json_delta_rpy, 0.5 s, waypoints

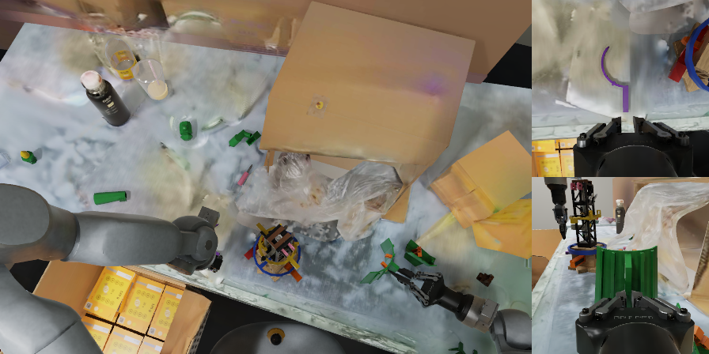R 282 -294 68, 54 80 -26, 83 -56 0, 9. L 313 178 75, 0 1 -100, -39 -92 0, 18. Camera 151 36 1158, 34 -1 -94, -4 -100 0

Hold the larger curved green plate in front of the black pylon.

{"right": {"position": {"x": -0.2, "y": 0.0, "z": -5.3}, "grip": 0.00}, "left": {"position": {"x": -0.3, "y": -0.3, "z": 0.1}, "rotation": {"roll": 0.0, "pitch": 0.1, "yaw": 0.0}, "grip": 0.17}}
